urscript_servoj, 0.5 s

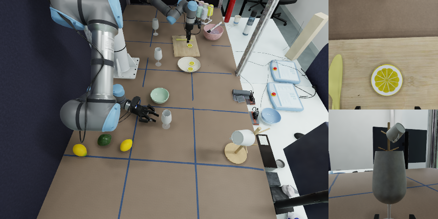R joints -5 -98 107 -139 25 177, 335 -535 61, 93 -35 -12, -35 -94 0, 44. L joints -50 -116 -87 -101 -122 -55, 557 346 77, 0 0 -100, 6 -100 0, 75. Camera 418 -1122 1004, -3 57 -82, 100 6 1
servoj([-0.0873, -1.7079, 1.8630, -2.4269, 0.4313, 3.0811]) # right
rq_move(128) # right
servoj([-0.8665, -2.0291, -1.5219, -1.7662, -2.1373, -0.9536]) # left
rq_move(38) # left

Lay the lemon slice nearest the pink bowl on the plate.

rq_move(127) # right
servoj([-0.8675, -2.0976, -1.3395, -1.8799, -2.1378, -0.9541]) # left
rq_move(39) # left
